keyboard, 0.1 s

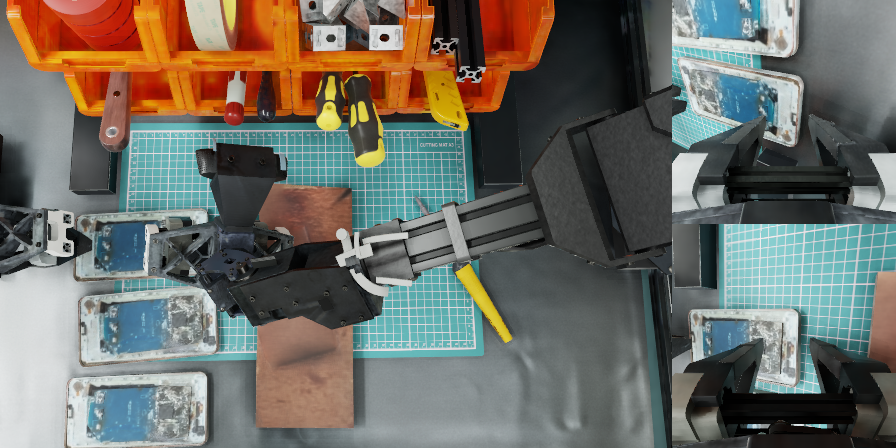R -135 652 107, -40 83 39, 91 41 6, 42. L -295 660 89, 43 90 2, -90 43 -9, 40. Camera 689, 3 98 18, 100 -3 0

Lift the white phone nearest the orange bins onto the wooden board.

R> x1 L> d1 x1
